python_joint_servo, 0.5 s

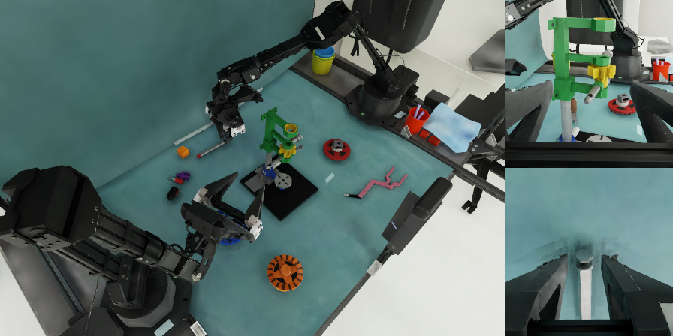R joints -31 41 -19 9 64 153, 249 12 23, -9 15 -99, -99 12 10, 25. L joints -40 -14 77 -53 -84 22, -29 174 218, 24 -96 17, -97 -24 0, 62. Camera -332 450 824, 43 -42 -80, -69 -72 0
right.servo_j([-0.535, 0.712, -0.337, 0.165, 1.122, 2.665])
right.gripper.move(0.025)
left.servo_j([-0.696, -0.244, 1.341, -0.932, -1.463, 0.384])
left.gripper.move(0.062)

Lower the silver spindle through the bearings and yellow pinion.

right.servo_j([-0.532, 0.726, -0.328, 0.155, 1.100, 2.669])
right.gripper.move(0.024)
left.gripper.move(0.063)
